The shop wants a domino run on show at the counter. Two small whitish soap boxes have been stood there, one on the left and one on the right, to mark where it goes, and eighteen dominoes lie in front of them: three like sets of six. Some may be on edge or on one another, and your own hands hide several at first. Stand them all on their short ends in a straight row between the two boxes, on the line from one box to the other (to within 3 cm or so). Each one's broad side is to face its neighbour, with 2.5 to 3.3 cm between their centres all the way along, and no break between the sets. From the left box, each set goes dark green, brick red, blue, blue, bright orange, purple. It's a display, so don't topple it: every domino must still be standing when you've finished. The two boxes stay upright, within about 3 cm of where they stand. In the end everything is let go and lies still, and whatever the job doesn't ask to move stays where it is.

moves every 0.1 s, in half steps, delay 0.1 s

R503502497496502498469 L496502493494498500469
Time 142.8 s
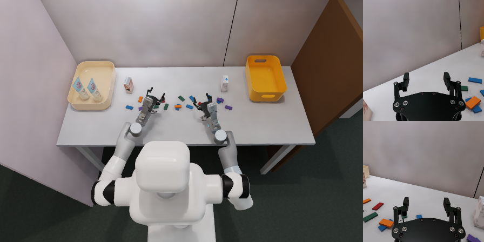C560 R528761437467489594594494533065e569773298 L466760447542491590589522461064e405775314

R506504494493502498469 L492504486492496500469
R506502492484504498480 L488504481483492500480
R510504493475506497495 L486508480473490501495
R509498492470508495500 L489498477469488499500
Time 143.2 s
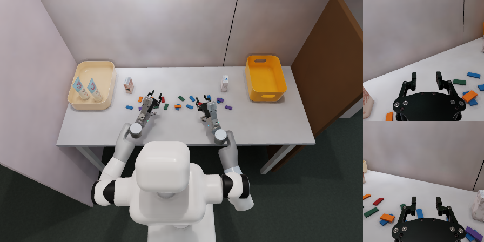C560 R528763436469502595595496531039e569773297 L464762444537503593591518463039e405776313

R510496490468510495500 L488498478466486499500
R506492492468510495500 L493494479466486499500
R506490494468510495500 L492492480467486501500
R504488496468510495500 L493490481469486499500
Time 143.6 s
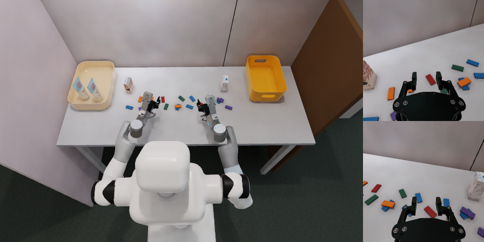C560 R531766433477530593597499524039e567774302 L461764439526530592595510470039e411777314

R506486497468510495500 L492492483468486498500
R504486499466510496500 L495492483468486498500
R504484499469510496500 L493490484468486498500
R500482503484506498500 L500490492483492497500
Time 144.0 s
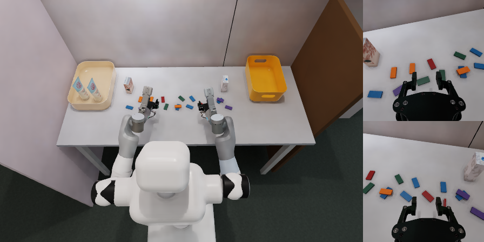C560 R531765431485554583599503516039e565772315 L460764435518551584598501478039e417775322

R509498497483504491500e577458551 L485502490480492505500e435460554
R510498499485502493500 L485502490480492505500e454462550
R511496500486504494500 L483498491480490505500e475468543
R507496499490504496500 L487496493487494504500
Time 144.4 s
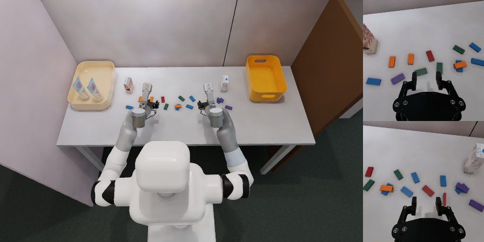C560 R533766430489563577599501513039e573767322 L458765432513563577599500484039e411771329

R504498499494500497500e524480519 L492498494493496501500
R504500499494500497500e525480512 L496502493494498500500e484490507
R508500500 L499500496e480490505
L493500501
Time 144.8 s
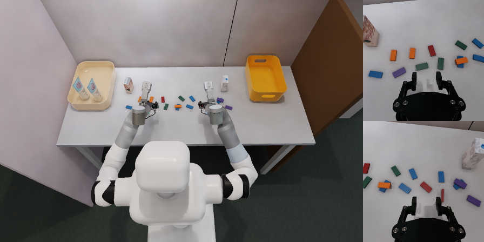C560 R534766430491566575599500513039e576763325 L457765431511566574599500485039e410769332

hold
hold
hold
R487504504500498500522
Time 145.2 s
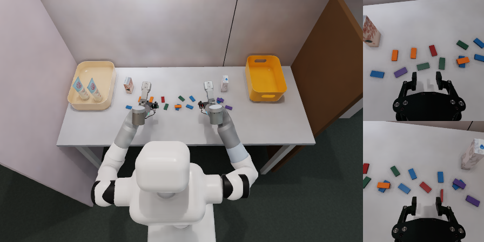C560 R534766430491566575599500513039e577763326 L457765431511566574599500485039e409768332

R474508508501496501522
R456516512501492501514e519480517 Le467482509
R444524514500490500500e522472526 Le456474512
R444524517501486499500 L496498501
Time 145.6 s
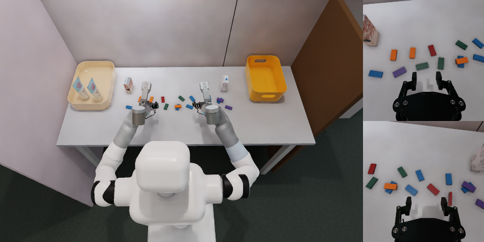C560 R523770432485565574598501519060e579760329 L457765431511566575599500485039e405765334

R440522518503482500500
R440524518503478500500e519466529 Le470478509
R440524518503476500500e523460533 Le460470510
R449522521504472499500 L493496501
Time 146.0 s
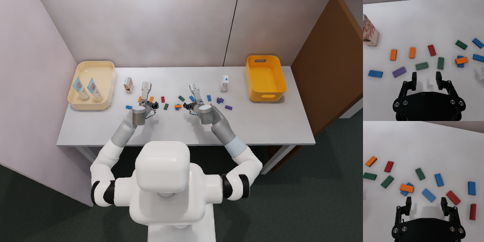C560 R511774435473564572594502534060e581755334 L457766431511566574599500486039e400762335

R443522521503468500500
R446524521503466500500 Le473476509
R446524521504464502500 Le466468511
R449524521506464500500 L496498501
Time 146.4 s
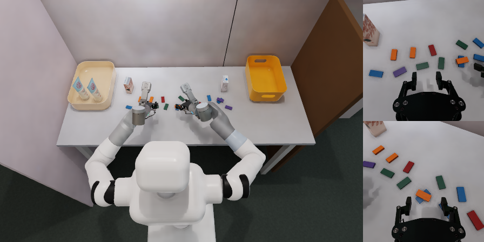C560 R496780439451561562580503560060e582747341 L456766431511566574599500486039e395758336

R447524523506464500500
R451520519504462502500 Le479476507
R461516515504462502500 Le473470509
R476510515504466502500 L497496503
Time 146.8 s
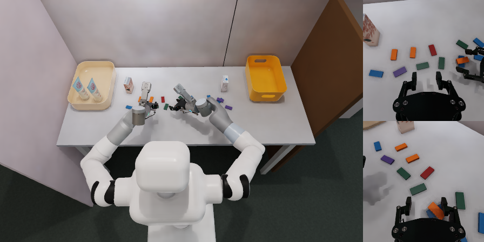C560 R487784441435558549562503579060e580742348 L456766431511566574599500486039e392755337

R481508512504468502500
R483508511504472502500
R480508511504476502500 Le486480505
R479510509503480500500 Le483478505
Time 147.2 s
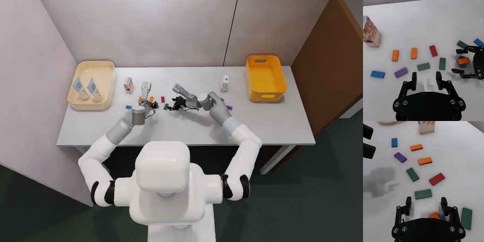C560 R483786442425556535543502590060e575738353 L457766431512566574599499485039e391752338

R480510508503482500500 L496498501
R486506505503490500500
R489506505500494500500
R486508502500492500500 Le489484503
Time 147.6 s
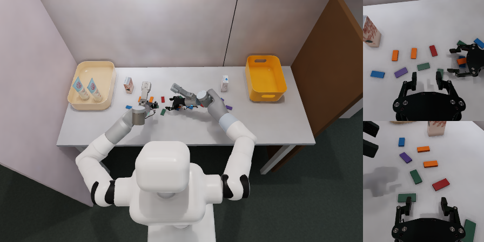C560 R480788443421555528534501594060e570736356 L457765431511566575599500485039e389750339

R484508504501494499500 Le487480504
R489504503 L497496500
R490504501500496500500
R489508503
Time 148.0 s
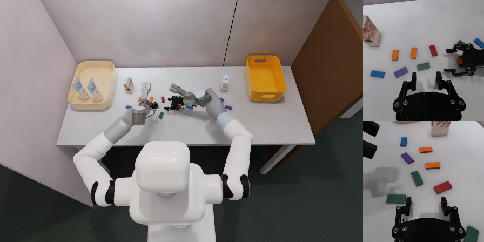C560 R478789444421555526531501595060e566736358 L457765431511566574599500485039e387748339

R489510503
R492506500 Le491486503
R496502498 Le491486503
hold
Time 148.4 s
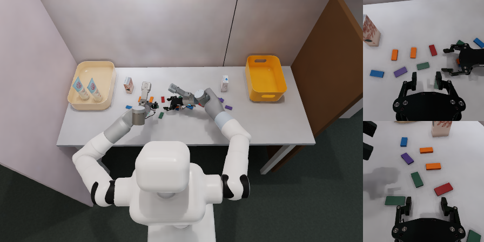C560 R477790444420555526531500595060e565736358 L456765431511566574599500485039e387747340

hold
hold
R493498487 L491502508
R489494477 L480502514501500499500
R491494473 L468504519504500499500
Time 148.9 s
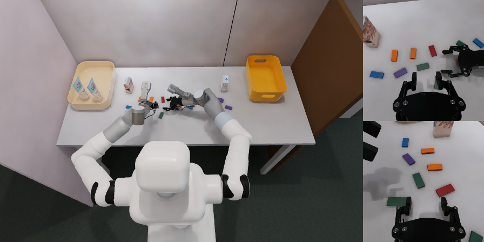C560 R475789441421555525531500595060e567737357 L455765432512565575599499484039e385746338

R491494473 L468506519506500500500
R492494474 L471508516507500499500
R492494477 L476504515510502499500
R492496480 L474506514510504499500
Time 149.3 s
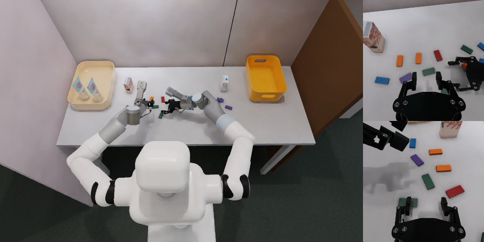C560 R473789437421556525530500595060e570738356 L450766436514560579599500483039e381745335

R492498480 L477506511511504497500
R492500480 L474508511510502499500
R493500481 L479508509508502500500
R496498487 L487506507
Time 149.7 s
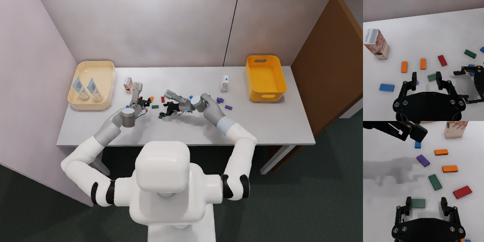C560 R471789432421555525530500595060e572739354 L446765438517553583598500480039e377744331

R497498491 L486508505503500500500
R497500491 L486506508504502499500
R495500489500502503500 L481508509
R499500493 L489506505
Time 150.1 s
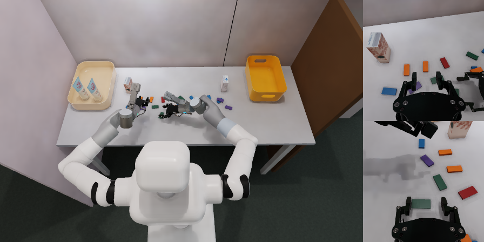C560 R470789430421555526531500595060e573740353 L444766440519551584598499479039e375743329

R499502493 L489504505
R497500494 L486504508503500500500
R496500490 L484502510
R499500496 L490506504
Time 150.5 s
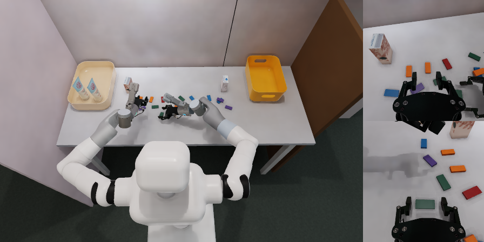C560 R469790428420555526531500595060e574741352 L442766441519550585598500478039e375743328

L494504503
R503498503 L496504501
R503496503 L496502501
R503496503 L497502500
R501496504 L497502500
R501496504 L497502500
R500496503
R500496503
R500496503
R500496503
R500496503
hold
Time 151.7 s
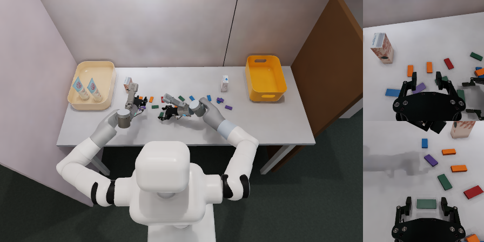C560 R469790428420555526531500595060e574741352 L442767441519550585598500479039e374743328

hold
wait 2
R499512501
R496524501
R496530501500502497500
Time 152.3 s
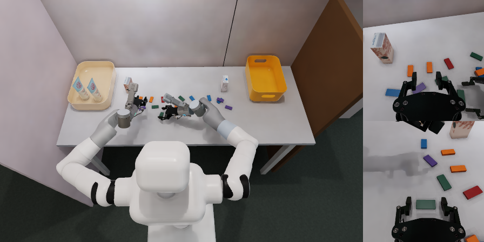C560 R469791429420554526532500595060e573741352 L442767441519550585598500479039e374743328

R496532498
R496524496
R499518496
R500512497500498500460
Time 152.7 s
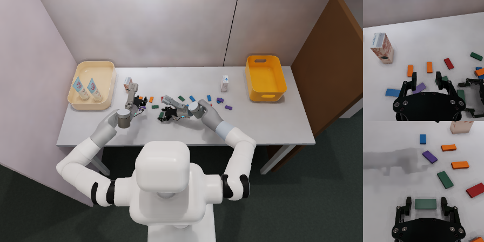C560 R468795429421555527532500595054e572743352 L442767441519550585598500479039e374743328

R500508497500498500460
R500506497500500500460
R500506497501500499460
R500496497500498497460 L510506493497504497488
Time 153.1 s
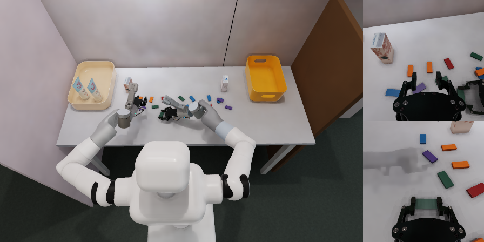C560 R468795429421554527533500595043e572743352 L442767441519550585598500479039e374743328

R500486497500498497460 L519510485494508494488
R501476499510492502490 L532514475490516490492
R503472500518486502490 L543516470486524486500
R510478502525480501490 L543518470483528483500
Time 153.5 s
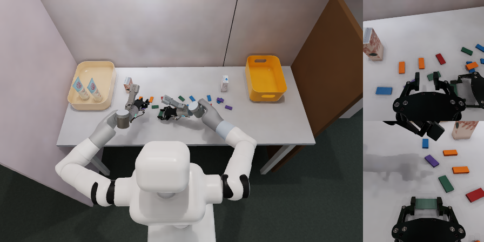C560 R468791429419552526527495596043e573741352 L449770436532554578594490467027e373742327

R508478500530474502490 L540518473483528480500
R516484502530476502490 L537516475483526480500
R520484503530476502490 L540518475482528481500
R524490502531476501490 L536514482482528481500
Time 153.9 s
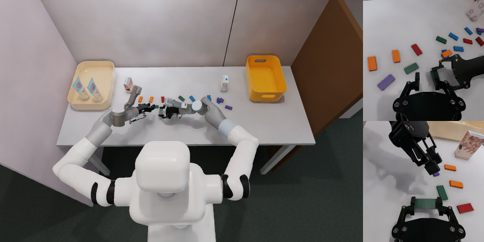C560 R469786428412544521509473596043e574739353 L458774429556557560582472450027e373741327

R527494505531476501490 L531510489483528483500
R528498503528476501490 L526508495483528483500
R528498503528476501490 L524508496482528481500
R523496501530476502490 L521506499482526481500
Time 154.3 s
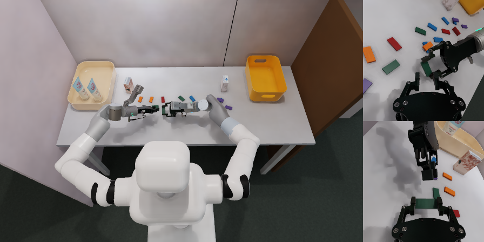C560 R474783429408538514493452588043e574738354 L464776426575554538564454439027e376740332

R523496501531476501490 L523506501482528481500
R516492496531476501490 L524504502482528481500
R507484496530476502490 L524504505483526483500
R501490499517486500490 L514502506492514491500
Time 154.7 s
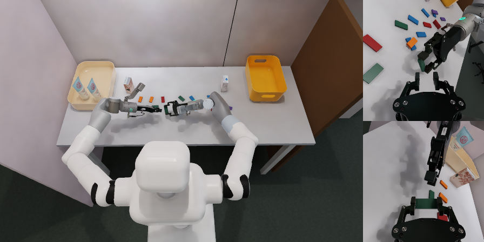C560 R477780428406533505481433572043e571737356 L469777425588545514543437435027e382738340

R497494500510490499490 L511502509496506496500
R494492494513488499490 L515502505494508494500
R494490494514488500490 L518504505494510494500
R496494496508492500490 L514500503499506496500
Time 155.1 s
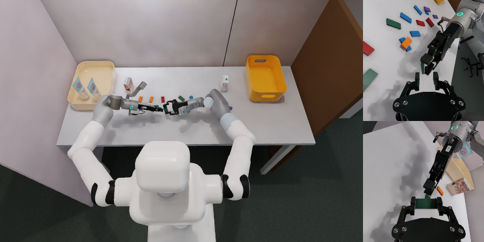C560 R476778427405532501476427564043e569736357 L471777426590542507537433435027e387738346

R496496498 L513500505
R494492494 L514502503
R494492494e504506496 L517502503
R500496497e502508496 L513500502
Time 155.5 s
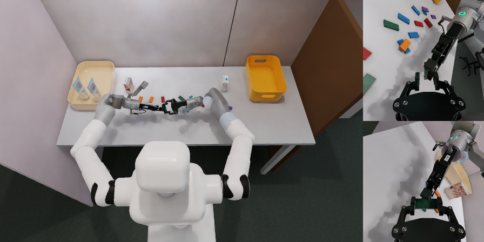C560 R475776427405533500475426563043e569735357 L473778427590542507536433435027e389737347

L506500500
L503498500
L504498499
L504498499
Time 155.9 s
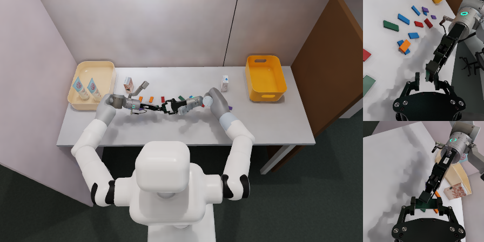C560 R475776427405532500475426563043e569736357 L473778427590542507536433435027e389738348

L504498499
L504498499
L504498499
L504500499
L504500499
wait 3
L501498501497502500473
L503498503497502500473
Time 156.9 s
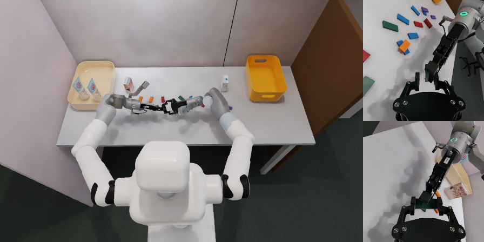C560 R475776427405532500475426563043e569736357 L474778427591542506535433435011e390737348

L500500506499500501486
L500498503500500500495
R499502499503500500517 L499498501500500500495
R499502499503500500517 L499498501500500500495
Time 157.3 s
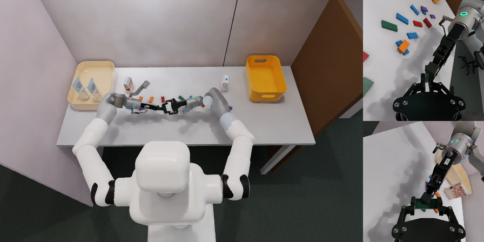C560 R475776427405532501475426562044e570736357 L474778427591542505535433435006e391737349

R507492490500500500514 L493508510
R513482485 L485518517
R541484491497504500500 L468524533501492504495
R562488499493506498500 L455526546504488507495
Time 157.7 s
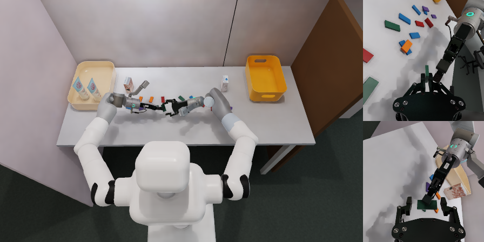C560 R480774425406533501475427564058e575735355 L470781432590543508538434435006e392736350

R545494504494506500500 L468516530503492506495
R542500512494510500480 L468508528505488509495
R555508517490512498480 L458508537508480512495
R562510521489512497487 L454506536507480510495
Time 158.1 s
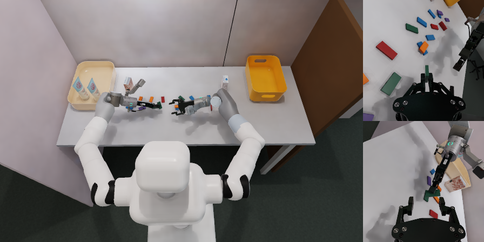C560 R491775427406535505478432570040e581735352 L463783439585549520549440437006e391736349

R559512524486518497500 L454506533508480512495
R562514527483524497500 L452504537511476514495
R552512520486518497500 L460502527510480510495
R551512518483520497500 L460504527511478512495
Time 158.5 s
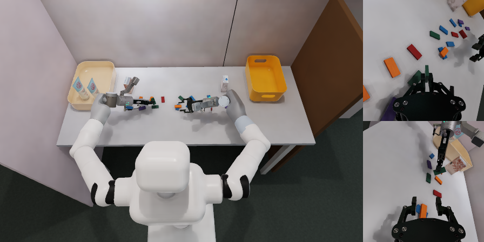C560 R501778431408538513486439578039e585734349 L455784446577553534562448441006e387737346

R557514525477528497500 L450506540512472516495
R566518528476530495500 L444504543512470519495
R563518526476530495500 L445504544514468517495
R560516525473530495500e517502483 L451502541514470517495
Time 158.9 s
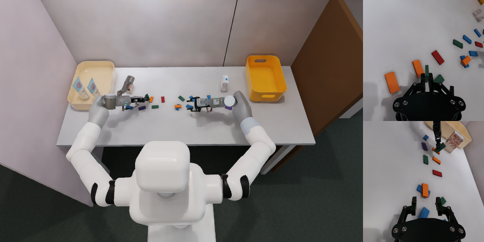C560 R513782436414545525502455589039e590733346 L444785455559558556580463453006e384739342

R560516525473530495500e513504485 L452506537512470519495
R548514521476530495500 L465502527514470517495
R536512515476530495500 L477502519514470517495e507534482
R525506512477528497500 L483504514514470517495e514538486
